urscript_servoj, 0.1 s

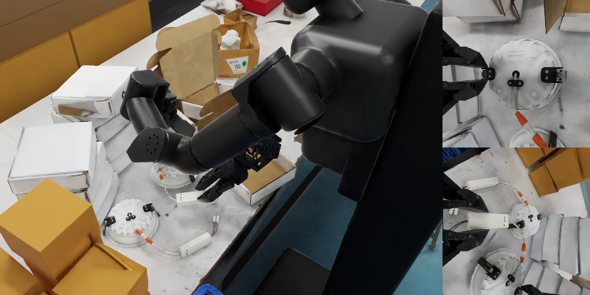R joints -26 -15 82 -110 -57 39 -53, 245 196 106, 49 50 -71, 71 -70 -1, 34. L joints -46 22 -43 -70 -74 -63 -69, 496 128 95, 22 -1 -97, 5 100 1, 24. Camera -258 772 1040, 43 -57 -70, -80 -60 0
servoj([-0.4622, -0.2532, 1.4368, -1.9129, -1.0022, 0.6814, -0.9258]) # right
rq_move(170) # right
servoj([-0.8034, 0.3828, -0.7554, -1.2300, -1.2893, -1.0923, -1.2098]) # left
rq_move(195) # left

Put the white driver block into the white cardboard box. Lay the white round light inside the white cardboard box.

servoj([-0.4871, -0.2233, 1.3760, -1.9986, -1.1029, 0.7807, -1.0223]) # right
rq_move(255) # right
servoj([-0.8138, 0.3958, -0.7228, -1.2734, -1.1959, -1.1128, -1.3114]) # left
rq_move(255) # left
